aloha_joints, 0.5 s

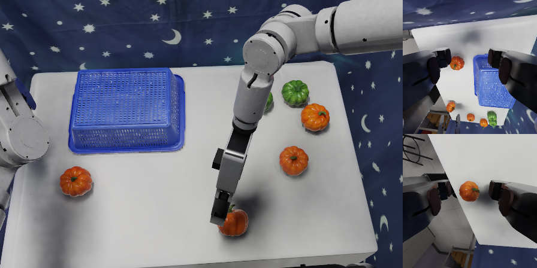R joints 16 93 134 77 -37 55 -18, 273 -50 128, -27 10 -96, 87 -40 -28, 101. L joints 11 98 62 59 -141 137 -59, 481 439 196, -13 -5 -99, 98 -14 -12, 101. Camera 66 21 1018, 40 -3 -92, -7 -100 0
[0.197, 1.712, 1.087, 1.032, -2.462, 2.393, -1.032, 0.99, 0.279, 1.618, 2.340, 1.352, -0.649, 0.966, -0.313, 1.00]

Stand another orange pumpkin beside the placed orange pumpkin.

[0.201, 1.713, 1.084, 1.033, -2.462, 2.391, -1.038, 0.99, 0.232, 1.691, 2.211, 1.171, -0.416, 1.144, 0.128, 1.00]
